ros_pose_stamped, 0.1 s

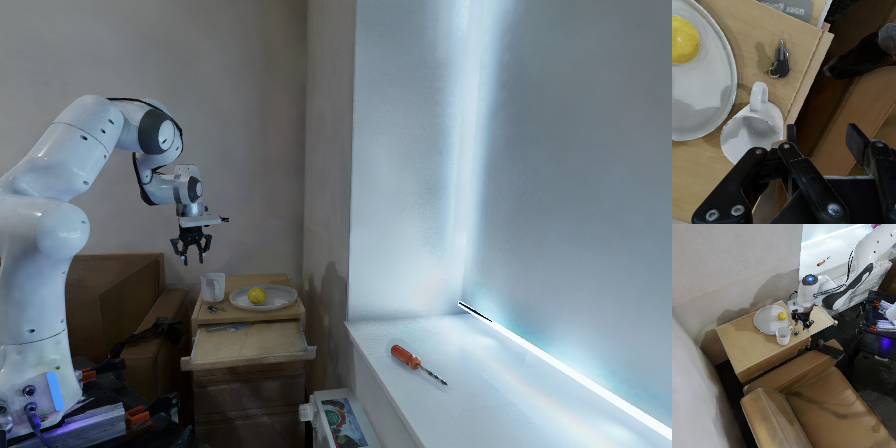R 584 393 219, 5 0 -100, -95 29 -5, 50. Camera -208 -849 550, 79 60 -13, 61 -79 2
pose: {position: {x: 0.5839, y: 0.3928, z: 0.2188}, orientation: {x: -0.595, y: 0.804, z: -0.017, w: 0.019}}
gripper: {position: 0.0504}

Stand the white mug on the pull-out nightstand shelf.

pose: {position: {x: 0.6187, y: 0.4106, z: 0.2099}, orientation: {x: -0.602, y: 0.798, z: -0.023, w: 0.018}}
gripper: {position: 0.0503}
